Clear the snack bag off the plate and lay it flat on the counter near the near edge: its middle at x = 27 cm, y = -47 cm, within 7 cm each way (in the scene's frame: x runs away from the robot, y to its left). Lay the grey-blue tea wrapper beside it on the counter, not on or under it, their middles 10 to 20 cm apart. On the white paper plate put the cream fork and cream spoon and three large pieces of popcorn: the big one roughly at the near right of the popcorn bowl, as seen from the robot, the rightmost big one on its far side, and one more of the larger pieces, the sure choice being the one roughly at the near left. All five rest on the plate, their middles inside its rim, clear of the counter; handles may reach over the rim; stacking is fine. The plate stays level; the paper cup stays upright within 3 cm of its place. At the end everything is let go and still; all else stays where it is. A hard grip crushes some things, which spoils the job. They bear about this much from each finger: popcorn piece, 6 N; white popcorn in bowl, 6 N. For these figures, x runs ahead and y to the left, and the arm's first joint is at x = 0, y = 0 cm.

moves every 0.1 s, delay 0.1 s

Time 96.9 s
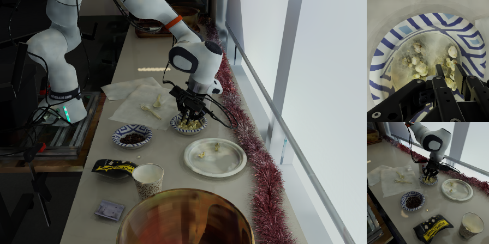C532 R498679535472595517420468551020e422544550

R502511500
R503511500
R504511500
R505510500
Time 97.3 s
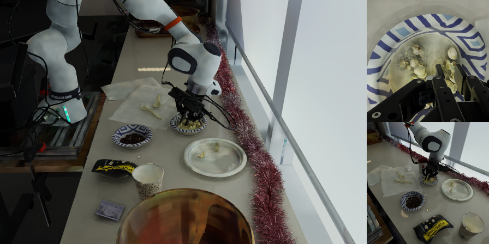C532 R497680535473595517420468552020e422544550

R505509500
R505509500
R505509499
R505509499
R504508499
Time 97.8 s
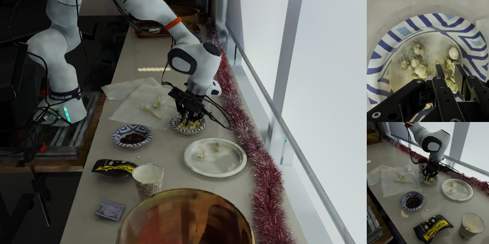C532 R498681535473595517420469552020e422544550

R503507499
R503503499
R503501499
R503501499
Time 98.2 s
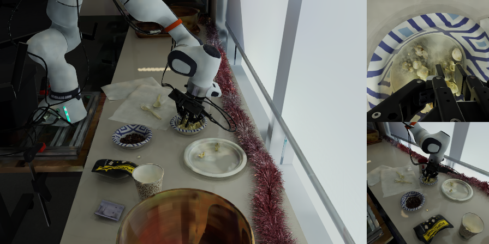C532 R498682535473595517421469552020e423545550

R503501499
R502501499
hold
hold
hold
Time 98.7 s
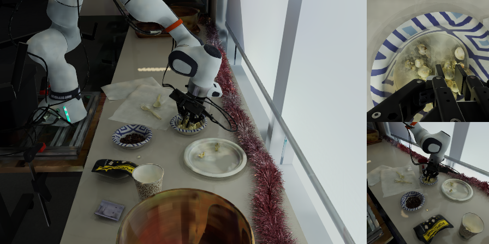C532 R499682535474595517420469552020e424545550

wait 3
R499500500500499500494
R499500500500499500494
R499500500500499500495
hold
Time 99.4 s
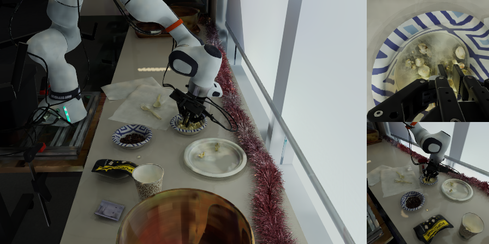C532 R499682535474595516420469552015e423545550

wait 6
R498496500
R498491500
R498480500
R498469500
R498463500
R499458500
R499463500
